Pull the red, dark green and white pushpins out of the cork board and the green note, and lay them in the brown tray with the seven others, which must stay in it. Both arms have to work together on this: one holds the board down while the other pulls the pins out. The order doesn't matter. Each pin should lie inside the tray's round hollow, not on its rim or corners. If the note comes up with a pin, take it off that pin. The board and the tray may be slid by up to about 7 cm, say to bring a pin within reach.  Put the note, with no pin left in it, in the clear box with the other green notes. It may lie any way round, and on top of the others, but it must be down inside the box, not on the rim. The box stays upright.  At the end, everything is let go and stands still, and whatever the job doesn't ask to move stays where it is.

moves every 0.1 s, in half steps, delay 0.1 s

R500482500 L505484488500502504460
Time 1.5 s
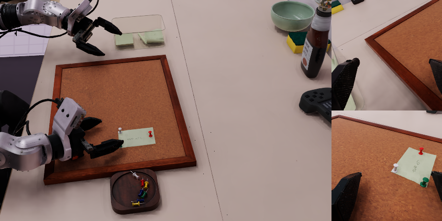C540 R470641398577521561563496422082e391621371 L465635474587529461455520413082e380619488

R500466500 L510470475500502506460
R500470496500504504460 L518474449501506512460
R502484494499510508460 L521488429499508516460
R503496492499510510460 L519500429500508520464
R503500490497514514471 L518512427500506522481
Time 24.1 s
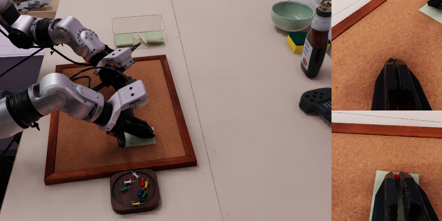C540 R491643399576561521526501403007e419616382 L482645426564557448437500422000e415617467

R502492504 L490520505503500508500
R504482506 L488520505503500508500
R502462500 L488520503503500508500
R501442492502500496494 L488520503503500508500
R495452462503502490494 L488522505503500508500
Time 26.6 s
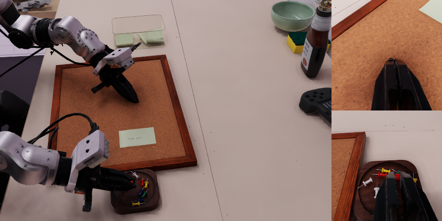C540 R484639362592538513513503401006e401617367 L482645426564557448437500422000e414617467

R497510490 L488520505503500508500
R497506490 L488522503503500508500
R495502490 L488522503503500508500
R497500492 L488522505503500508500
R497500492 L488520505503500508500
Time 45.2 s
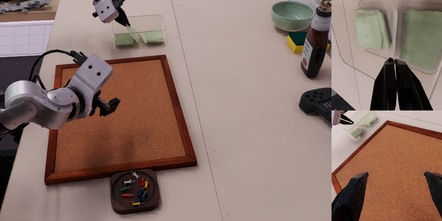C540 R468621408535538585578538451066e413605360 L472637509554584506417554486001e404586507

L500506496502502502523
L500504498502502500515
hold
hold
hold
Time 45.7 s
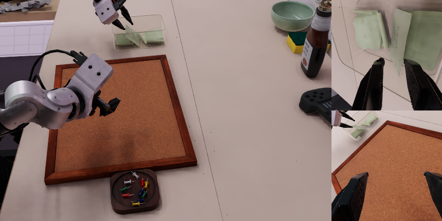C540 R468621408535538585578538451066e413605360 L472638509554584507417554487023e403585508

hold
L486478497
L474456496
L457428489
L449414480
L456424479
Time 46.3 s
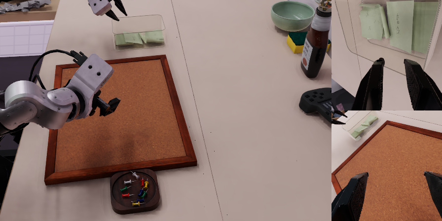C540 R468621408535538585578538451066e413605360 L466627510554584510417555489023e398579509

L466440475494502502500
L483470483494500502500
L491488491
L496500496
hold
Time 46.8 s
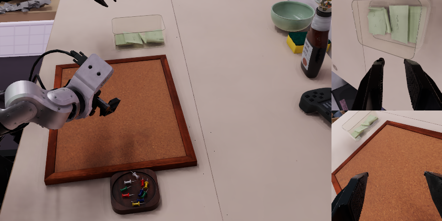C540 R468621408535538585578538451066e413605360 L462619507554584507417554488023e393571510

hold
hold
hold
hold
hold
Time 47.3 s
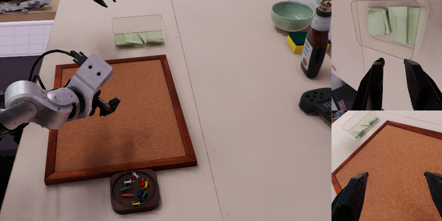C540 R468621408535538585578538451066e413605360 L462619507554584507417554487023e393571510

hold
hold
hold
hold
hold
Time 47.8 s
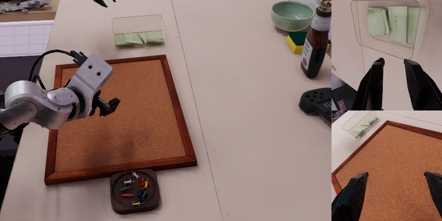C540 R468621408535538585578538451066e413605360 L461619507554584507417554487023e393571510

hold
hold
hold
hold
hold
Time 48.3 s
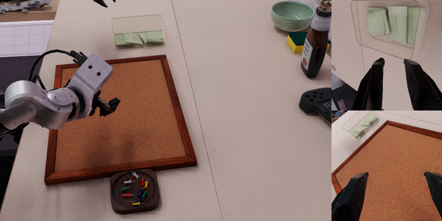C540 R468621408535538585578538451066e413605360 L461619507554584507417554487023e393571510

done
